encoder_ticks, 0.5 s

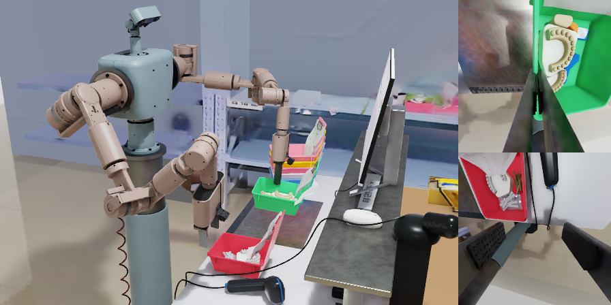R joints -53 72 99 -93 29 139 1, 429 -379 176, -10 21 -97, -1 -98 -21, 81. L joints 3 82 7 -69 -96 72 -67, 503 137 149, 0 -21 -98, 11 -97 20, 1. Camera 941 -1619 924, -32 88 -34, 94 34 0
1446,2862,3180,987,2377,3630,2063,81,2086,2981,2125,1261,961,2866,1290,1

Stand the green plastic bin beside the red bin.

1446,2862,3180,987,2377,3630,2063,82,2126,3225,2253,1414,972,2735,1253,0
